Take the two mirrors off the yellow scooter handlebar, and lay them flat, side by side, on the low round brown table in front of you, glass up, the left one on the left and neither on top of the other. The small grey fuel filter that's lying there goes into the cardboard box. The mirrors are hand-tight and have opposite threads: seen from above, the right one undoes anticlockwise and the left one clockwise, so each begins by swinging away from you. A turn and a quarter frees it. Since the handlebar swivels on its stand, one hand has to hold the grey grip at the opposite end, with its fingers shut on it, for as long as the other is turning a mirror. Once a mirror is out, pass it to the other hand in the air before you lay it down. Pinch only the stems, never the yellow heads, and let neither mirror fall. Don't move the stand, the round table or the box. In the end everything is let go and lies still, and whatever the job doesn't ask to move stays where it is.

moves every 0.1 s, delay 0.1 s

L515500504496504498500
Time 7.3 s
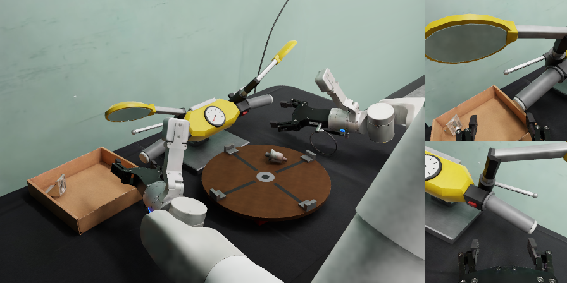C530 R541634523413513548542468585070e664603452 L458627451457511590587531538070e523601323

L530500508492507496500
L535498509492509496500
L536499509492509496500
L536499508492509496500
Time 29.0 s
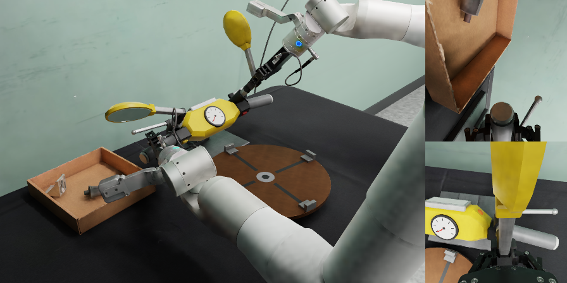C530 R524612519444577531553504585018e638568485 L466631472465536586462410521029e539609351

R500499501521471488490
R500499501521471488490
R500498500521472488490
R500498500521472488490
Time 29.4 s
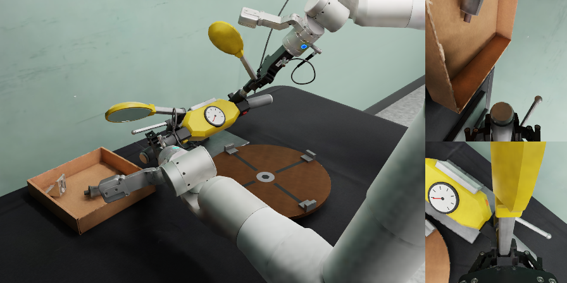C530 R524612519444577531512471595018e639557489 L466631472465536586462410521029e539609351

R500499500521471488490
R500499500521471488490
R500499499521471488490
R500499499522470488490
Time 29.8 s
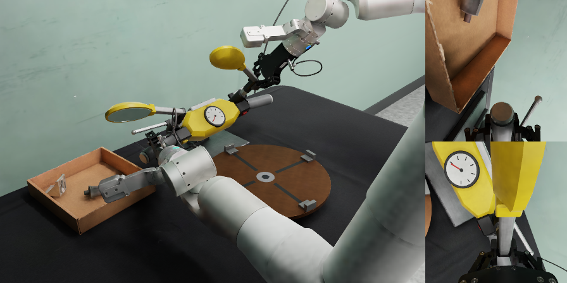C530 R524611519444577531462443573018e638543490 L466631472465536586462410521029e539609351

R500499499521470488490
R500499498521471487490
R500499498523469486490
R500500498524467486490
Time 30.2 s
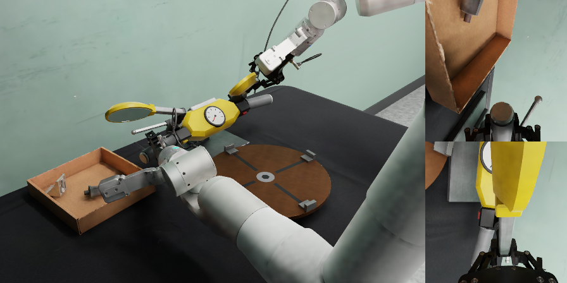C530 R524611520444577532431436534018e636535489 L466631472465536586462410521029e539609351

R500500498526464484490
R500500497528461483490
R501500497529459482490e493487496
R501501498529458482490e495491497
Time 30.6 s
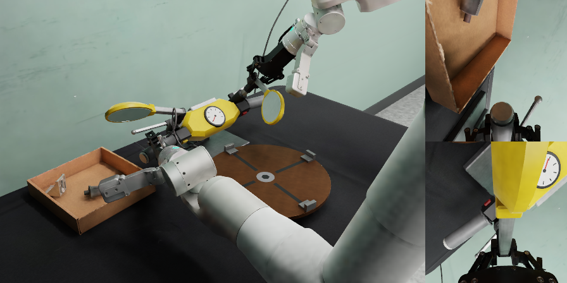C530 R524611519444576532419458458018e632526487 L466631472465536586462410521029e539609351

R501501498529459482490
R502501498530459482490
R502502498517476489521e497497499
R502502499504494496521e503505502
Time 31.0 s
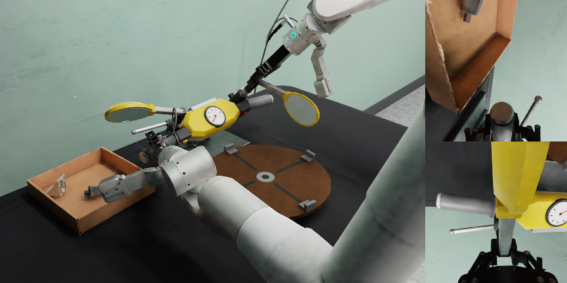C530 R524611519444577531449498414020e630522486 L466631472465536586462410521029e539609351

R501502500499500500518
hold
hold
hold
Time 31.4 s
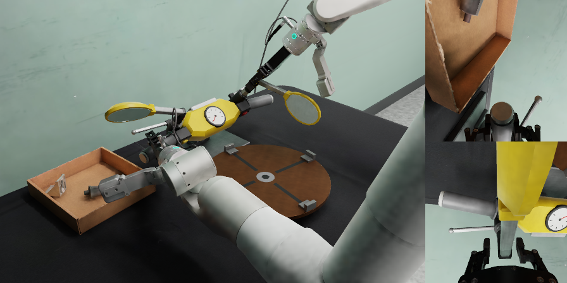C530 R525611519444577531449498414038e633522486 L466631472465536586462410521029e539609351

hold
R513482493497505502500
R526463485494510504500
R516468489483524511500
R503486496473538517500e521520507
R500500499469542518500e513529508
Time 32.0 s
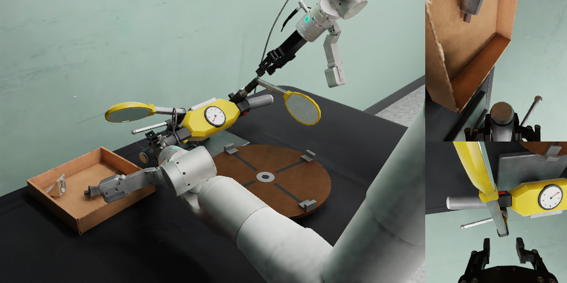C530 R531601516445577533425471441038e641523487 L466631472465536586462410521029e539609351

R501504497468542518500
R501503498469543517500
R500502497468543517500
R500502497468542518500
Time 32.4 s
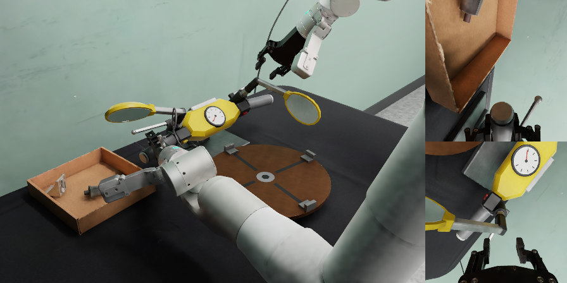C530 R531602515445577532423438516038e645533489 L466631472465536586462410521029e539609351

R500502498469542518500
R501503498469542517500
R500503497469542517500
R500503497469542517500e500553497
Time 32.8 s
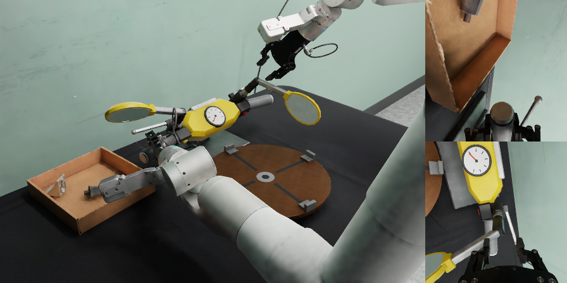C530 R531601516445577532472446580038e646547489 L466631472465536586462410521029e539609351

R500504496468541518500e496566491
R499506494467542519500
R500507494466543518500
R500507494476528512500e486546482
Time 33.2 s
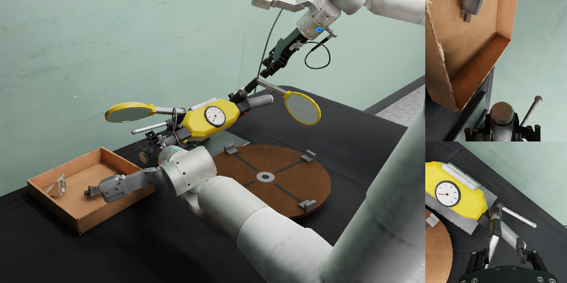C530 R531600517444576533524476594038e644565487 L466631472465536586462410521029e539609351

R503507495485517506500e492527488
R502506496494506501500
R498501497
R498500497
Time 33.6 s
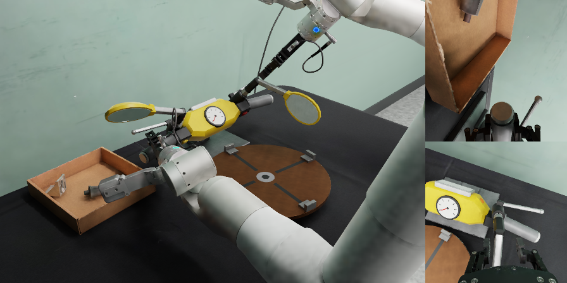C530 R531602516445577532544494590038e641575483 L466631472465536586462410521029e539609351

R499500498
R499499498
R499499498
R499499498
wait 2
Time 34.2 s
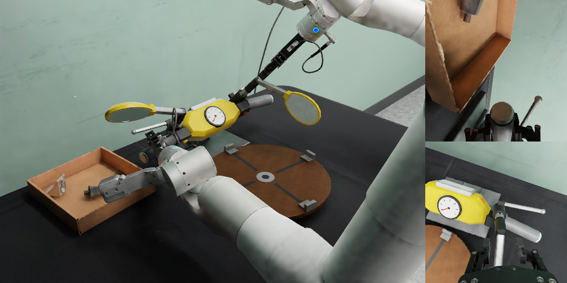C530 R531602515445577532544494590038e640575482 L466631472465536586462410521029e539609351

hold
R493508502496505502500
R487515505492510504500
R487522506493508502500e491497501
R488522507496504501500e494490505
R493514509
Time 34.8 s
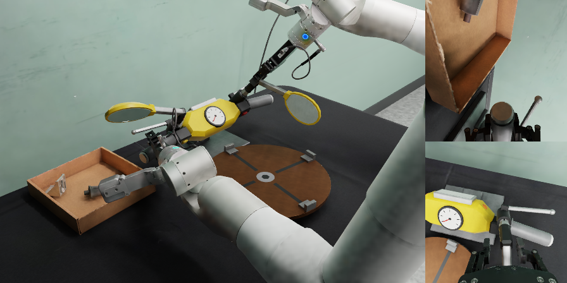C530 R526608516444577530552504585038e637576482 L466631472465536586462410521029e539609351

R496510508
R497505503501500500462
R499502501500500500462e500494503
R500500501500500500474e501494503
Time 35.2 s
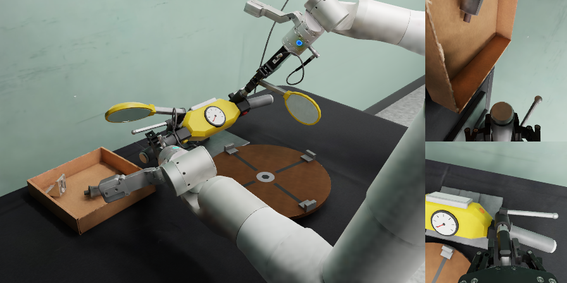C530 R524611518445578531553504585022e636574483 L466631472465536586462410521029e539609351

R500500501500500500483
R500500500500500500483
R500500500500500500483
R500500500509488495490
R500500500517475490490
